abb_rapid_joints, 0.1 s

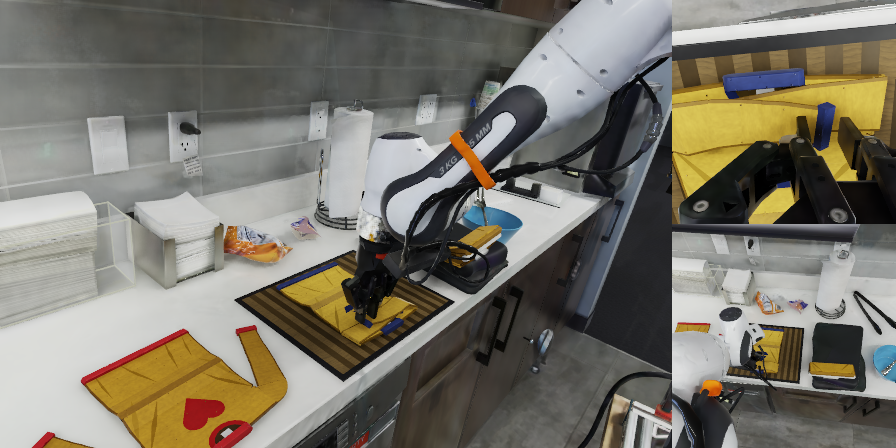R joints -15 14 13 -133 -5 148 14, 529 -6 38, 1 1 -100, 21 98 1, 28. Camera 181 638 538, 52 -75 -41, -79 -60 11
MoveAbsJ [-14.5,14.4,13.3,-132.6,-5.0,148.5,14.1], vmax, fine, tool0;
g_MoveTo 27.8;

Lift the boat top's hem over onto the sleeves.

MoveAbsJ [-14.5,14.2,13.4,-132.0,-5.6,146.7,14.4], vmax, fine, tool0;
g_MoveTo 27.4;
